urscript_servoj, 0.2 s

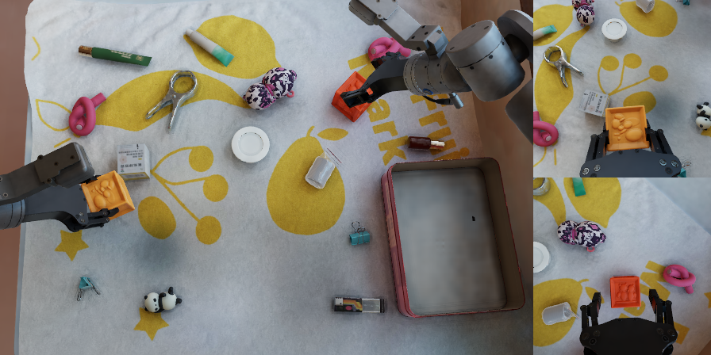R joints 51 46 -69 -83 47 49 20, 512 -167 98, 33 35 -88, 74 -68 0, 72. L joints 21 68 6 -112 -26 23 -44, 320 232 102, 25 -58 -78, -91 -41 0, 46. Camera 154 9 846, 25 -3 -97, -1 -100 2
servoj([0.8986, 0.8002, -1.2015, -1.4431, 0.8263, 0.8515, 0.3453]) # right
rq_move(0) # right
servoj([0.3633, 1.1886, 0.1102, -1.9568, -0.4506, 0.3961, -0.7688]) # left
rq_move(93) # left

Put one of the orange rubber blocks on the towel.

servoj([0.2740, 1.1410, 0.1448, -1.9753, -0.4568, 0.4994, -0.7381]) # left
rq_move(121) # left
